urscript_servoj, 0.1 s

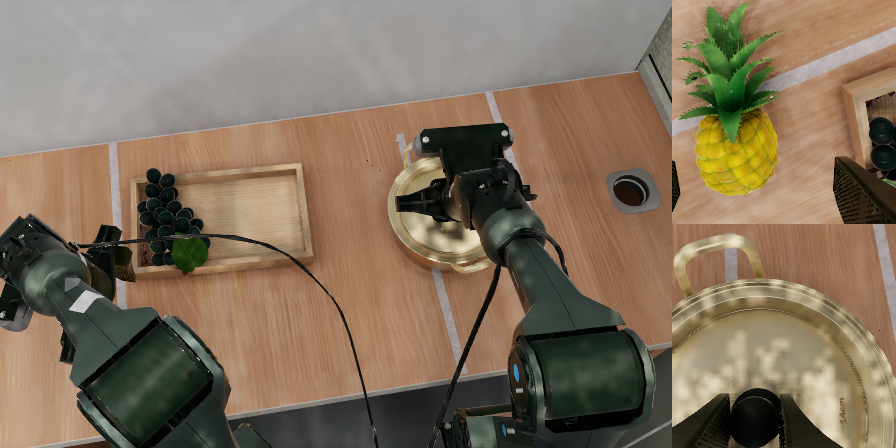R joints -3 80 -43 -5 31 5, 314 -169 101, 46 -3 -89, -5 -100 0, 23. L joints 36 90 -56 -10 63 -29, 226 285 92, 6 -14 -99, 94 -32 11, 79. Camera -127 55 973, 44 -7 -90, -15 -99 0
servoj([-0.0525, 1.4047, -0.7431, -0.0816, 0.5327, 0.0847]) # right
rq_move(197) # right
servoj([0.6237, 1.5764, -0.9697, -0.1765, 1.1015, -0.5117]) # left
rq_move(53) # left

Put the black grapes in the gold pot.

servoj([-0.0570, 1.4167, -0.7413, -0.0790, 0.5277, 0.0786]) # right
rq_move(255) # right
servoj([0.4799, 1.5234, -0.9755, -0.1177, 1.0111, -0.4995]) # left
rq_move(50) # left
